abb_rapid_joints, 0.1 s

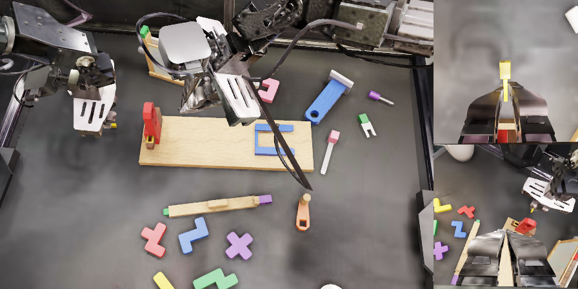R joints -21 10 1 30 50 -65, 109 38 222, -19 61 -77, 87 46 15, 0. L joints 30 7 34 4 53 -158, 165 221 39, -2 12 -99, 100 6 -1, 4. Camera -168 -42 699, 42 5 -90, 11 -99 -1
T_ROB_R: MoveAbsJ [-20.8,10.4,1.1,30.0,50.1,-64.8], vmax, fine, tool0;
T_ROB_R: g_MoveTo 0.0;
T_ROB_L: MoveAbsJ [30.4,7.2,34.4,4.5,53.1,-158.4], vmax, fine, tool0;
T_ROB_L: g_MoveTo 4.4;

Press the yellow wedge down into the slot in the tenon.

T_ROB_L: MoveAbsJ [30.2,4.0,32.1,4.4,57.8,-158.0], vmax, fine, tool0;
T_ROB_L: g_MoveTo 0.0;
